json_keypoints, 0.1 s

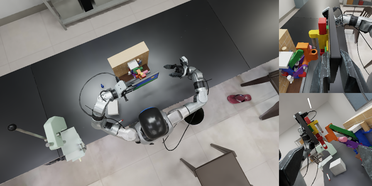R 261 -218 274, 33 89 32, 80 -9 -59, 82. L 236 6 361, 6 -96 -26, -100 -7 3, 12. Camera 17 69 1189, 20 -8 -98, -41 -91 -1
{"right": {"points": [221.1, -324.3, 236.1, 220.1, -213.3, 304.4, 301.6, -222.1, 244.2]}, "left": {"points": [228.2, 121.5, 392.0, 220.2, 4.6, 361.8, 251.9, 7.0, 360.9]}}

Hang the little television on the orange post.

{"right": {"points": [221.1, -324.4, 236.2, 220.0, -213.4, 304.6, 301.7, -222.2, 244.2]}, "left": {"points": [233.5, 121.6, 387.2, 230.9, 5.2, 356.6, 250.8, 6.6, 355.8]}}
